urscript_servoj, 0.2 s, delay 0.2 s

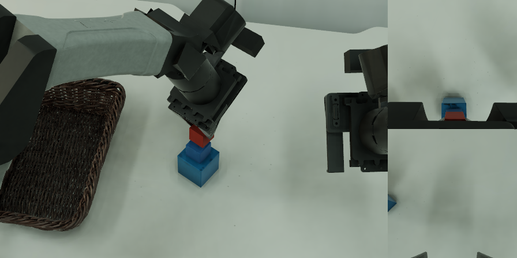R joints 25 74 50 -32 9 13, 275 -192 166, 57 10 -82, 16 -99 -1, 74. L joints -37 115 84 -33 -2 -4, 354 39 108, 37 -24 -90, -53 -85 0, 25. Camera -220 -23 860, 60 8 -79, 13 -99 0
servoj([0.4335, 1.2915, 0.8667, -0.5524, 0.1498, 0.2241]) # right
rq_move(2) # right
servoj([-0.6430, 2.0136, 1.4652, -0.5687, -0.0345, -0.0776]) # left
rq_move(170) # left

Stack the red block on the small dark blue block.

rq_move(1) # right
servoj([-0.6430, 2.0149, 1.4520, -0.5791, -0.0331, -0.0775]) # left
rq_move(255) # left
